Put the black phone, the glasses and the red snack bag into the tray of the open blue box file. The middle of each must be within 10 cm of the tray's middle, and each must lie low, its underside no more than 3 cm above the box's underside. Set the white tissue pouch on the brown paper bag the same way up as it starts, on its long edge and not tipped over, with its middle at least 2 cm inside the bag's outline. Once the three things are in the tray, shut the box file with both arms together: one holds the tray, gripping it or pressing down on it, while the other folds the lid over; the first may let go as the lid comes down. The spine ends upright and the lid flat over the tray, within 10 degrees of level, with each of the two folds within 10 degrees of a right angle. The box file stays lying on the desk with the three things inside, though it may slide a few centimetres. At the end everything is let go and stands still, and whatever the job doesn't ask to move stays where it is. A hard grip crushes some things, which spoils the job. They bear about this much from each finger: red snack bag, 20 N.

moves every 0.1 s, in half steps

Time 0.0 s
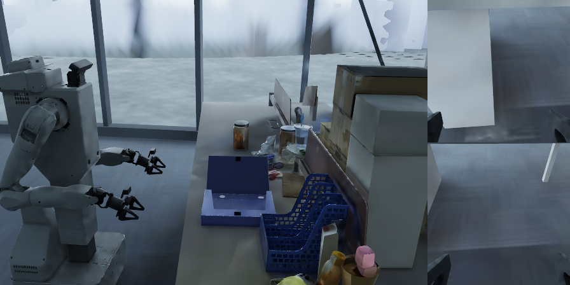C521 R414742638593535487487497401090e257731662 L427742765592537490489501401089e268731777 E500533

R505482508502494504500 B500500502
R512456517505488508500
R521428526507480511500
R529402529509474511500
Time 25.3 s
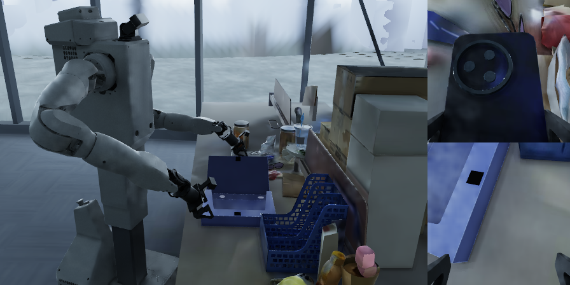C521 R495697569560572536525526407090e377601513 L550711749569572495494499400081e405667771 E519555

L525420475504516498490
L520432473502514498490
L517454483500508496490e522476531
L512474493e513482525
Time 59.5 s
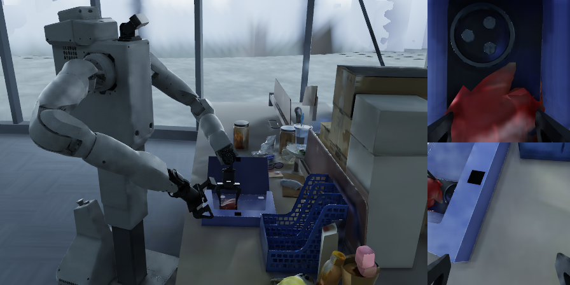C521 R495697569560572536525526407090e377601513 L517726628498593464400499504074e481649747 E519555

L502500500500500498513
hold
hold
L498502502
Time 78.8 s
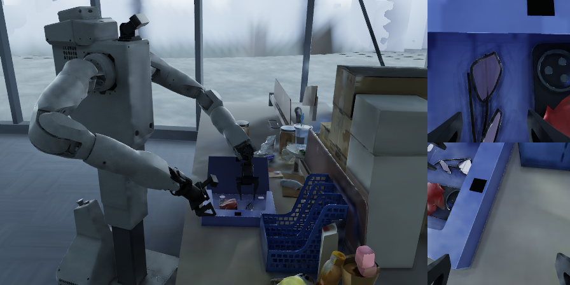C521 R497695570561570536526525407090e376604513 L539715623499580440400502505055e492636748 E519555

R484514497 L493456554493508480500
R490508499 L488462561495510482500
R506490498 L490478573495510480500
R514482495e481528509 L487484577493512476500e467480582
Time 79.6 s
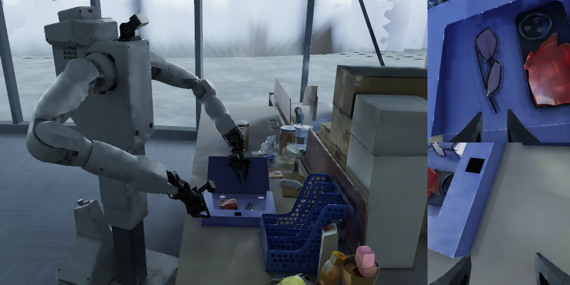C521 R493702572557575535523526406046e374611516 L534704645512572431408534518011e483627774 E519555

R532498538500500504460 L490482567495508480479
R546488535498502502462 L484482571493512476500
R540492530498502502479e529532516 L482488561495510482500
R536496536498502502500e529534518 L484488567495510482500
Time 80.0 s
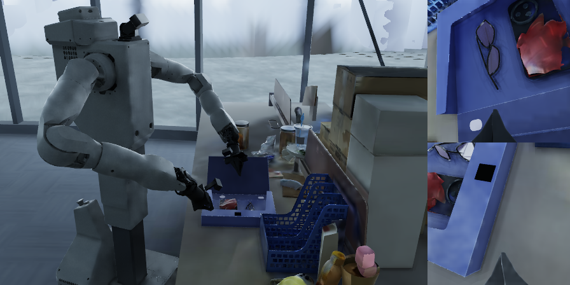C521 R500702578555576533521526406000e380615518 L532701657518566427415548523000e478620786 E519555

R532504538498504504500 L486480567493512476500
R522510535500502506500 L485484557495510480500
R530502540500502506500 L484488567495510482500
R536500536498504506500 L484482569493512476500
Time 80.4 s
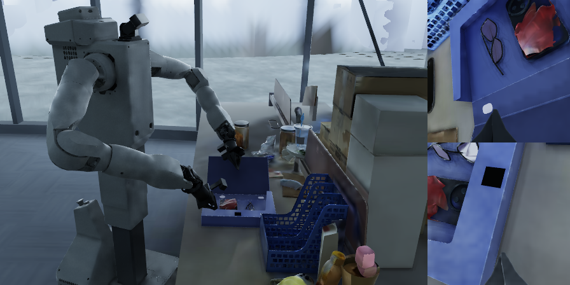C521 R503706585551580531518525405000e387620521 L529698668522558422427563526000e472614794 E519555

R534496532 L483486559495510480500
R534496538502502502500 L484488567497508482500
R534500536500504504500 L484482569493512478500
R532502528498504504500 L482484559493512482500
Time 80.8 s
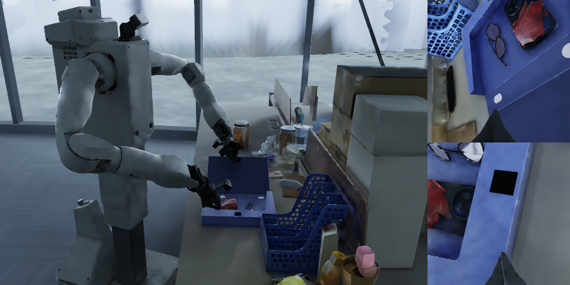C521 R506709591548583529515525404000e393623524 L526694679523550417440575528000e466606802 E519555

R528502530 L484490567497508482500
R525504523502502502500 L482486569495510476500
R523504513 L482488563495510480500
R520504507 L482494569495510482500
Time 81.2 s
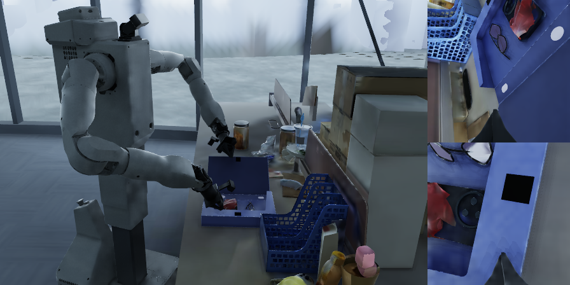C521 R509713596546584529514526404000e398626527 L523692691524542413455584528000e460600807 E519555

R516506503 L482490571493512478500
R516504501 L482494567497510480500
R516500499 L482500571497508482500
R514498501 L480496573495510478500
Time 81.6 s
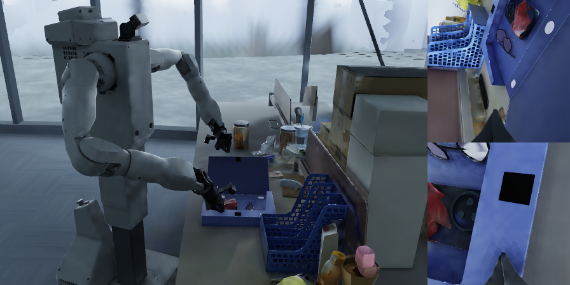C521 R509716596546584529514526404000e399628528 L519690703523533409471592526000e456594810 E519555

R514496499 L480500567497510480500
R514496499 L480508571497510482500
R514494499 L480510571493510480500
R512496497 L480516567495510480500
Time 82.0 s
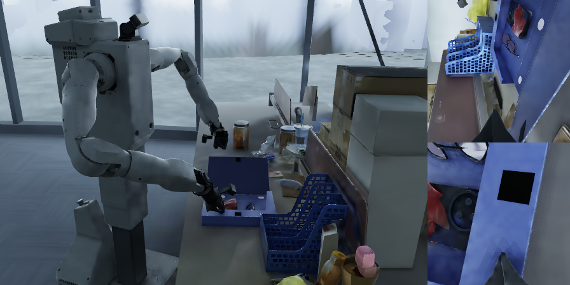C521 R510717596546584530514526405000e399628528 L514691716520525405487596523000e454592812 E519555

R508498498 L481540549499506486500
R506500496 L486558533499504488500
R504502496 L487564523497504490500
R504502496e487518509 L486544505
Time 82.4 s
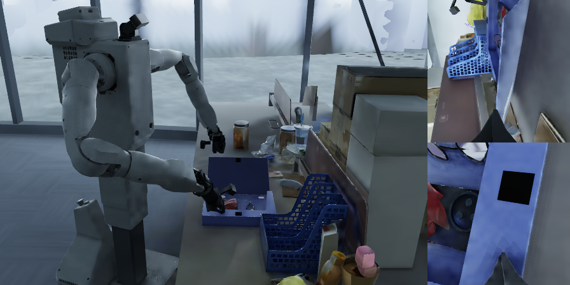C521 R510717596547583530514527405000e399628528 L512701724519523405496597523000e454597811 E519555

R502504494e487518509 L494536498
R498506494 L498532494
R500506494 L500534496e496534492
R500506494 L498530492e494532494
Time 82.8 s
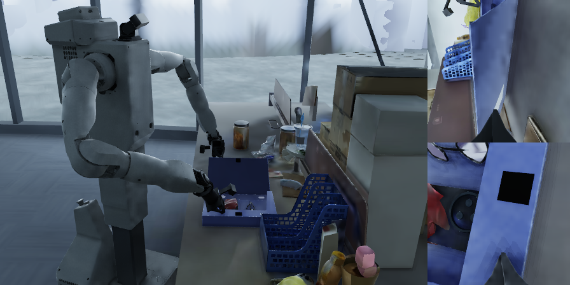C521 R510717596548583531515527405000e398630529 L512706723519522404497597522000e456602809 E519555

R498508492 L492530498e492528494
R498508492 L484534501
R498508492 L482532501
R496508492 L490522499
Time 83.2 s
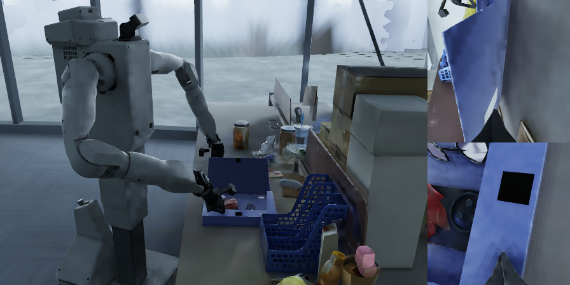C521 R510717596548582531515527405000e398630529 L510711722518523404496597523000e455606808 E519555

R496508492 L500514496
R496510492 L502512496
R496510492 L500508496
R496508492
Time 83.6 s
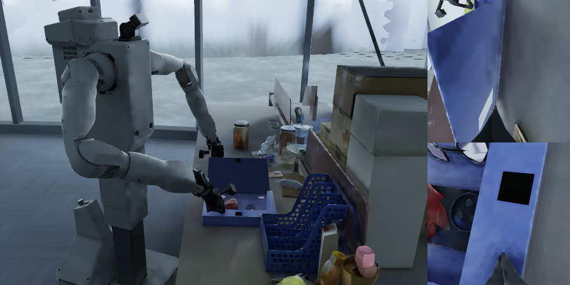C521 R510717596548582531515527405000e398630529 L510714722518523404496597522000e455608807 E519555

R496508492
R496510492
R496510492
R498508492
R496508492
R496510492
R496510492
R496508492
R496508492
R498508492
R498508492
R496508492
R495510490
R496510492
R498508492
R496508492
R496510492
R496510492
R496508492
R495510490
R496510492
R496508492
R496508492
R498508492
R498506494 L499502480
R498504494 L495508458
R498506494 L496506440
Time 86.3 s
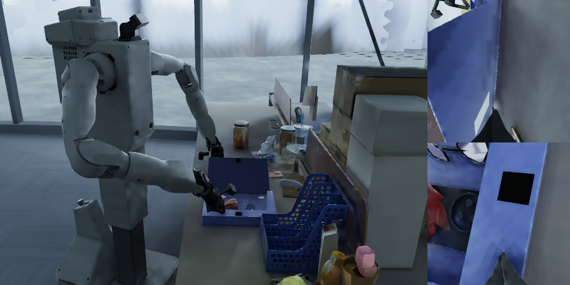C521 R510717596548582531515527405000e398630529 L509716719518524405496597524000e456610806 E519555

R498506494 L496498430
R498506492 L498480432
R498506492 L500466438
R498506492 L505442450
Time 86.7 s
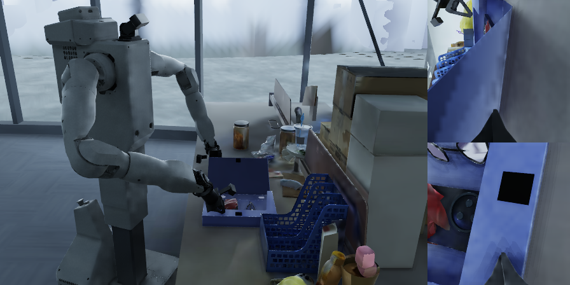C521 R510717596548582531515527405000e398630529 L507714705517523404495597523000e456612805 E519555

R498506492 L508428465
R498506492 L508424473
R498506492 L508426469502498500500e491460519
R498506492 L507450476
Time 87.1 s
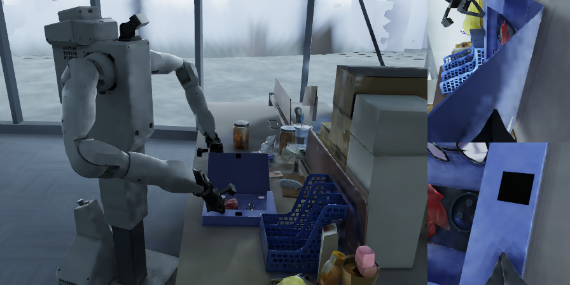C521 R510717596548582531515527405000e398630529 L509700699518524405496597524000e456606808 E519555

R498506492 L500454466504500502500
R498506492 L489466457512500503500
R498506492 L497458454508500502500
R498506492 L503454446506500500500
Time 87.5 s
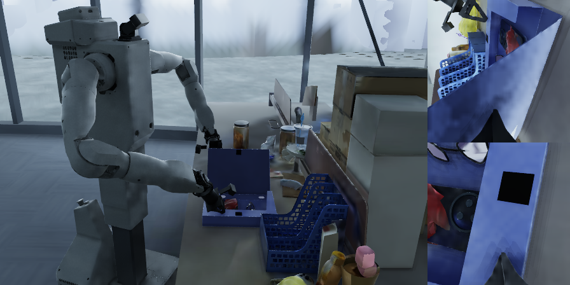C521 R510717596548582531515527405000e398630529 L507696691517532407493595531000e456603808 E519555

R498506492 L508454437510500501500
R498506492 L506454438510500501500
R498506492 L506458432510500499500
R498506492 L508468427512500501500
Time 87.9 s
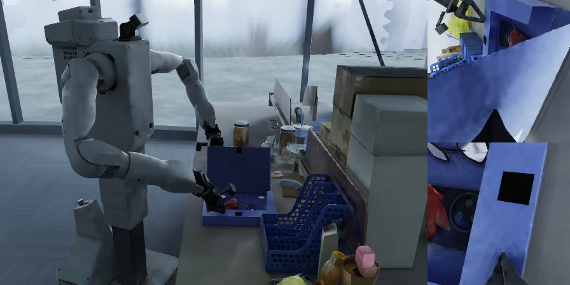C521 R510717596548582531515527405000e398630529 L508691681517542411492591541000e458604807 E519555

R498506492 L503472424510500501500
R498506492 L503476420510500501500
R498506492 L505486420512500503500
R498506492 L505486422512502503500
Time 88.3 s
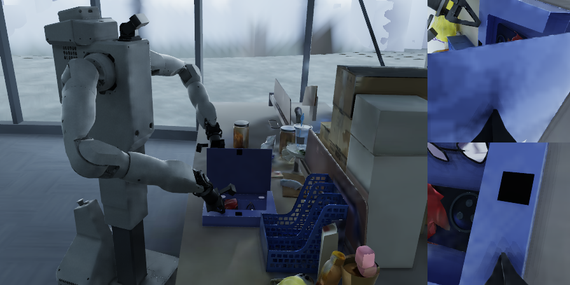C521 R510717596548582531515527405000e398630529 L508690667516552416490586551000e463611802 E519555

R498506492 L505492420512502501500e521562459
R498506492 L507500419512500501500e521566451
R498506492 L501506426510498503500
R498506492 L488526431514502507500
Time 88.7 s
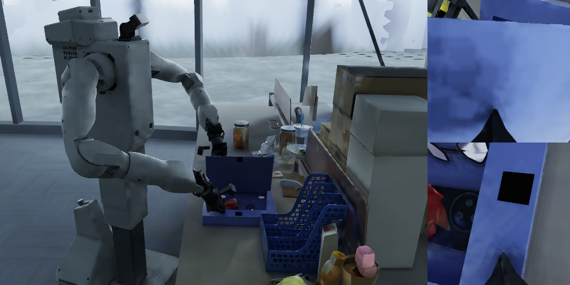C521 R510717596548582531515527405000e398630529 L509690652515560421489580559000e468623793 E519555

R498506492 L502522430514502503500
R498506492 L510512441510500501500
R498506492 L508514437508500502500
R498506492 L508528439514500501500
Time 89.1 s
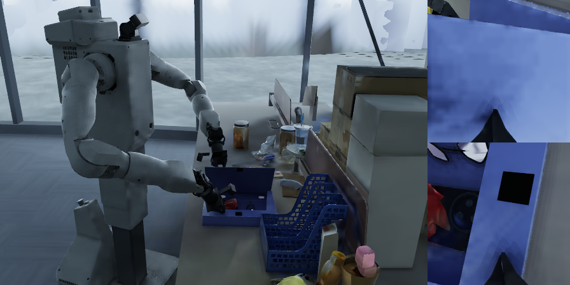C521 R510717596548582531515527405000e398630529 L510696642513568428487574567000e472632783 E519555

R498506492 L509520457510498499500
R498506492 L501518454506500502500
R498506492 L506532460508500502500
R498506492 L508538459510500501500
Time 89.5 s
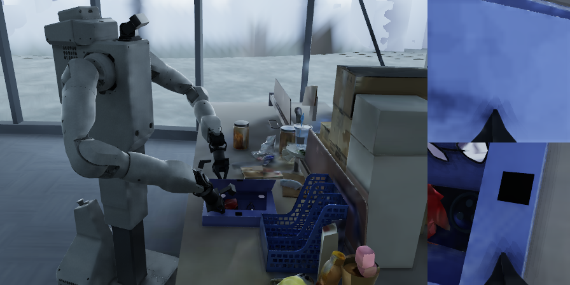C521 R510717596548582531515527405000e398630529 L511702634513572432486569571000e475638773 E519555

R498506492 L503536458508500502500
R498506492 L502530468508500502500e502530460
R498506492 L505530476506500502500e498526466
R498506494 L503534482
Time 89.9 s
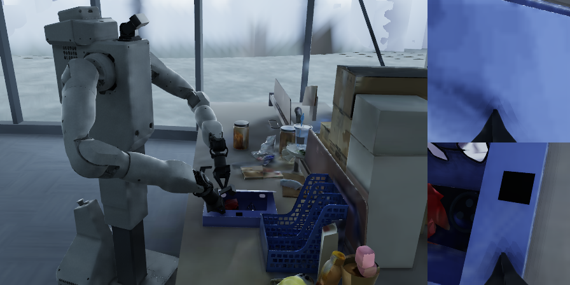C521 R511717595548582530514527405000e398630529 L512706627512574434487567573000e476643766 E519555

R496506494 L505536488506498500500
R497486490 L503514514506498500500
R501466484 L504492538504498500500
R500472470504496500500 L504484566498500500500
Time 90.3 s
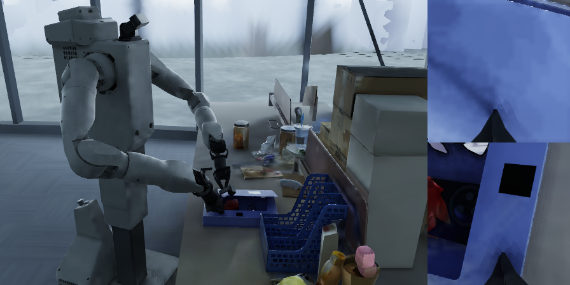C521 R509716594546583531515527405000e397630528 L512707628513575434487567573000e476643766 E519555

R509480451512496495500 L509480582494500498500
R515486453512496493500 L506488570494498500500
R519490459510496493500 L506502566494498500500
R518496475514492493500 L502514568492500498500
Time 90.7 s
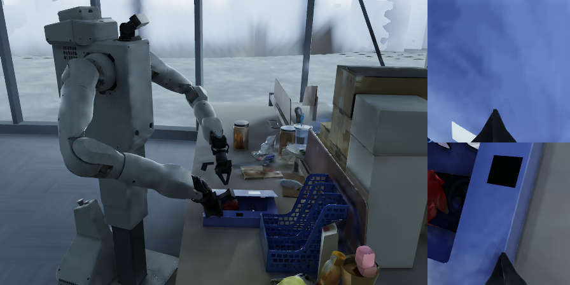C521 R508717589544580542520537409000e394627526 L514706641514570430487571569000e472637778 E519555

R517496481519492491500 L499522576490500499500
R519488489513496491500 L502520562
R517490491511494491500 L502520560498500500500
R518492495517490491500 L504518562492502498500
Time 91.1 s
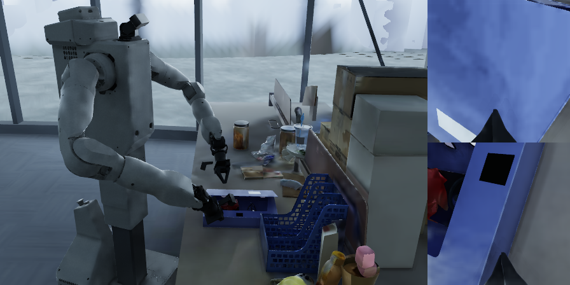C521 R508719587543573553527546415000e394628526 L513709651514565425488576564000e468632786 E519555

R518492497521490491500 L505520574490500499500
R521492491512496493500 L506522564e476482532
R520490497514494493500 L506528560498498500500e476488526
R518490501517490491500 L501530554490500499500
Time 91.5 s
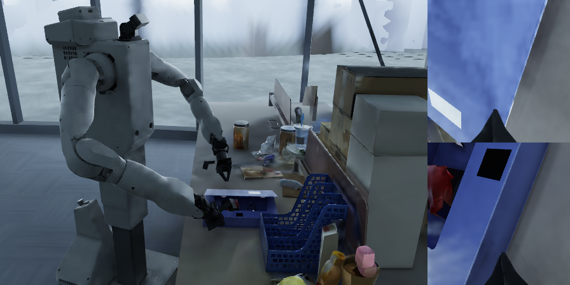C521 R508721586541566563533554423000e396629528 L516712662516560421489580559000e464629791 E519555

R518490505515492491500 L497530552494500500500
R518494501514494493500e507520516 L498550538500500500500
R516490505516492493500e509522517 L503558514
R513496515512494493500 L499552486498500500500
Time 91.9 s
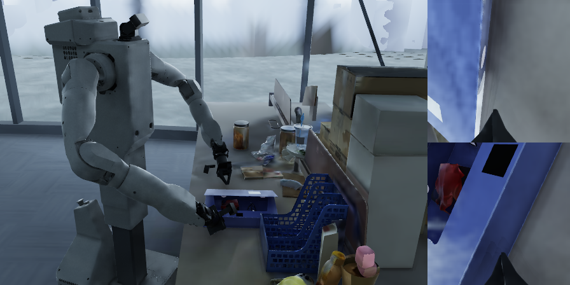C521 R508723587538559572538561430000e397632530 L517722669517559421490581558000e462631792 E519555

R515488523508496494500 L488540467
R515482521506498494500 L489516457
R517478519504500494500 L495502456
R515480515 L498492464494500498500
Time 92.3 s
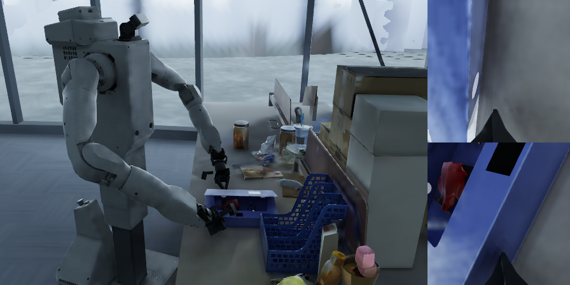C521 R508724589537557573539562432000e398634531 L514726662515557420489582556000e462637787 E519555

R513480513 L498486470490500499500
R513480513 L499482478490500499500
R513478513 L501484484490500499500
R511480513 L499484486490500497500
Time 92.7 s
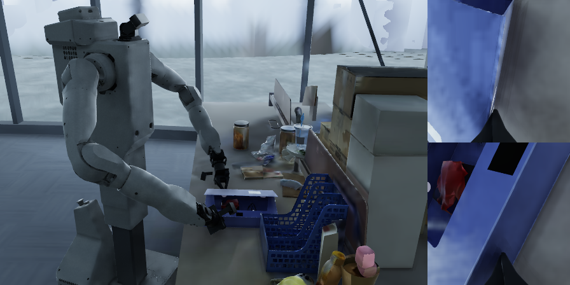C521 R508724591538558572539561431000e398634531 L514724658515552416490585551000e462638786 E519555

R511480515 L499482482488500497500
R509478515 L499482478488500499500
R507478520 L496480472486500499500
R507478522 L494478466484500497500
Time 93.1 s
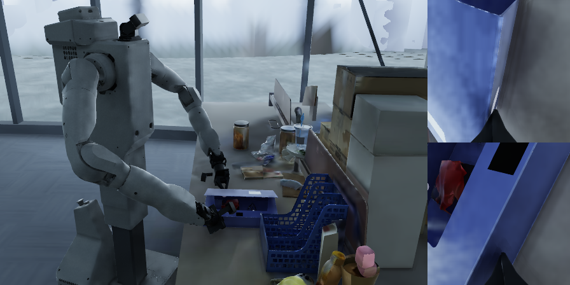C521 R508724591539559571539560430000e397634531 L514724658517548414491588547000e461639785 E519555

R505480524506498496500 L492476464484500497500
R506478528506498496500 L489476459486502499500
R504478532506498498500 L489474453488502499500
R506478532506498498500 L489474459490502499500
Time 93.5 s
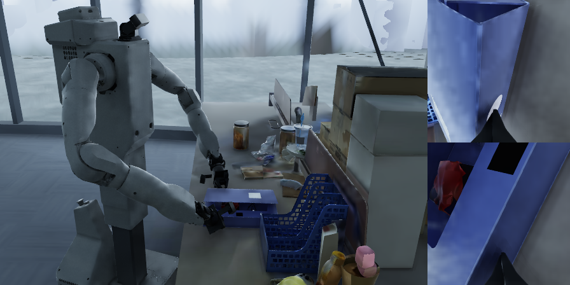C521 R507724590540559570538559429000e397634531 L513724654519544412492590543000e460642783 E519555

R504478534508496498500 L490474461490502501500e493518486
R504478536508496498500 L490474461490502501500e493518486
R502478538508496498500 L487476459488502501500
R502478538508496498500 L486476463490504501500
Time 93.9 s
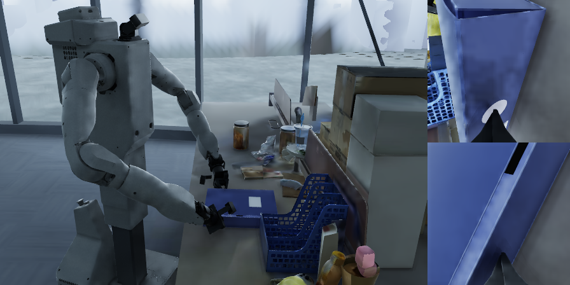C521 R507724590540560570538558428000e397634531 L513723652519542411492591541000e459644782 E519555

R502478538508496498500 L486478463490504501500
R502478538510496497500 L486478463490504501500
R502478538510496497500 L485476459490504501500
R502478538510496497500 L488476465492504500500
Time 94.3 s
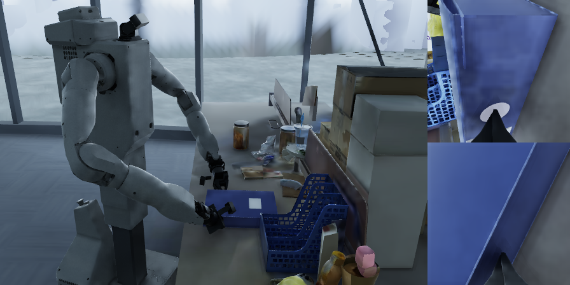C521 R507724590540560569538558428000e396634531 L513723650519540411492592540000e459645781 E519555

R502478536510496497500 L488476471492504500500
R504478538510494497500 L490476473492504500500
R504478538508494498500 L488476473492504500500
R504478538508494498500 L488476473494504500500
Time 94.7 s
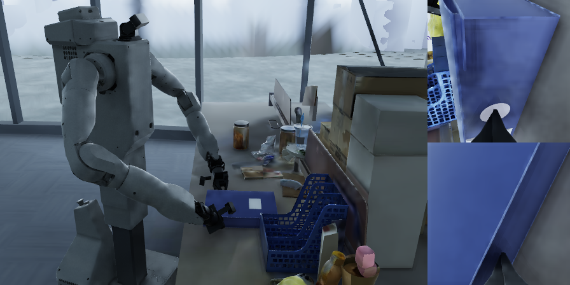C521 R507724590540559570538559428000e396634531 L513723649519540410492592539000e459645781 E519555

R502478538508494496500 L490476473494504500500
R504478538508494496500 L490476475492504500500
R504478538510496497500 L488476475492504500500
R505478518510496497500 L492478494494504500500
R510478495508494496500 L497480514496504500500
R514478471508496496500 L502482540500502500500
R525478446 L510492560504500502500
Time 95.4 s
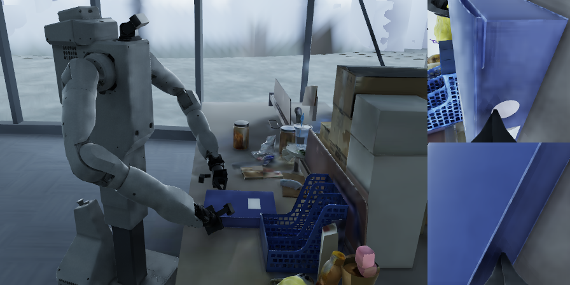C521 R505724590537556574539563433000e396633531 L512720651517538409493592538000e459642783 E519555

R514470431 L509488578508500502500
R507458423 L499482580510498501500
R504460442 L494482559508500502500
R483442451498502496540 L475460552508500502540
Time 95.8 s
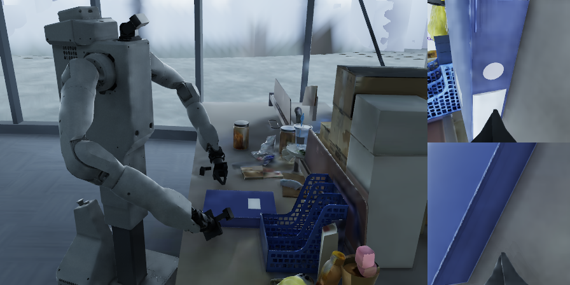C521 R503722577538557573539562432005e393630527 L512717665517544412492590543004e458632792 E519555

R459420456500500496540 L463440550508500502540
R472432472502500496540 L464448540506500502540
R471432452500502494530 L473454554510498501531
R488452469500502494517 L486470539508498502518
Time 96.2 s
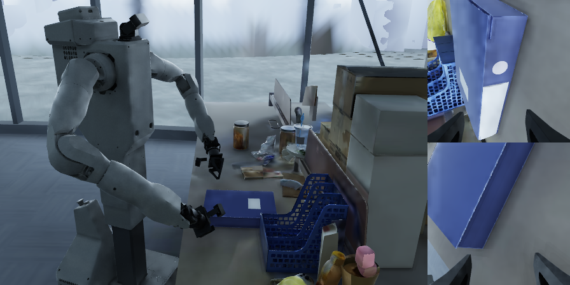C521 R494713572537557574539562432056e384623522 L506708672517548414491588547055e457621800 E519555

R470432472502500494507 L464450540506502502507
R486448475 L478464533
R499460484 L489482521
R517476489 L500496508
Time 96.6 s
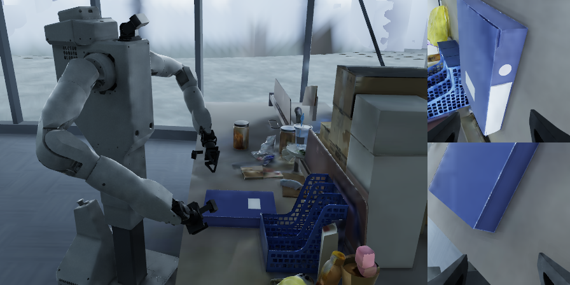C521 R489708568537557573539562432060e378618519 L501702677516550415492587549059e456613805 E519555

R520478503
R518478501
R512484501
R506492500
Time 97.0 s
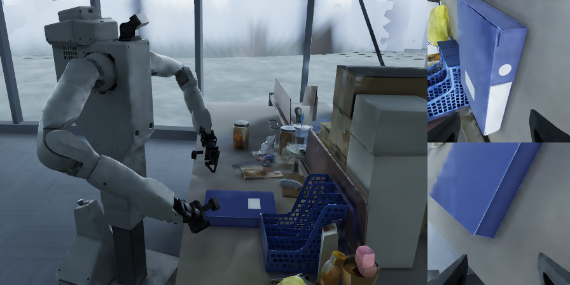C521 R491706568538556573540562432060e378618519 L502702677516550415491587549059e456613805 E519555

R504494500
R502496500
R502496500
hold
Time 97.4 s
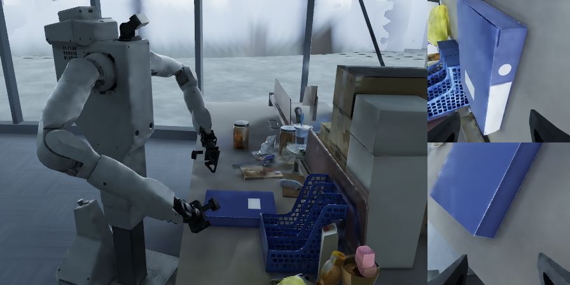C521 R491706568538556573540562432060e378618519 L502702677516550415491587549059e456613805 E519555

hold
hold
hold
hold
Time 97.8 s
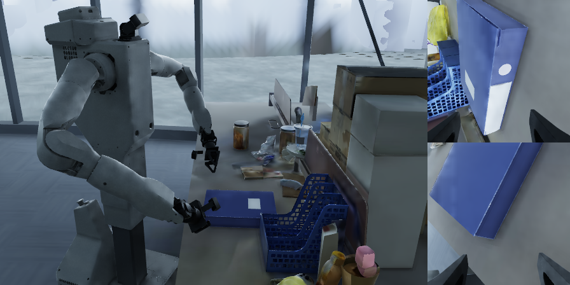C521 R491706568538556573540562432060e378618519 L502702677516550415491587549059e456613805 E519555

hold
hold
hold
hold
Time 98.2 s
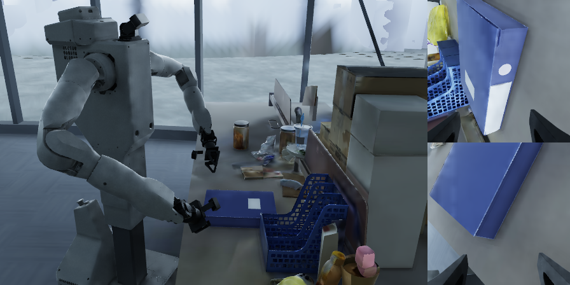C521 R491706568538556573540562432060e378618519 L502702677516550415491587549059e456613805 E519555

done
